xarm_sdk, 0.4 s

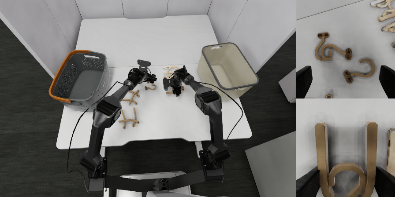R 477 -177 26, 16 -1 -99, 99 -1 16, 67. L 511 23 136, 55 -18 -82, -33 -94 -2, 89. Camera -117 46 993, 48 -3 -88, -6 -100 0
right.set_servo_cartesian([476.9, -176.9, 25.5, 170.5, 0.3, 89.6])
right.set_gripper_position(567)
left.set_servo_cartesian([511.0, 23.3, 136.0, -178.9, -35.4, -20.2])
left.set_gripper_position(758)

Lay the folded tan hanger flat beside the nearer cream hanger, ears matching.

right.set_servo_cartesian([479.2, -177.2, 20.5, 169.9, 0.2, 89.2])
right.set_gripper_position(474)
left.set_gripper_position(766)
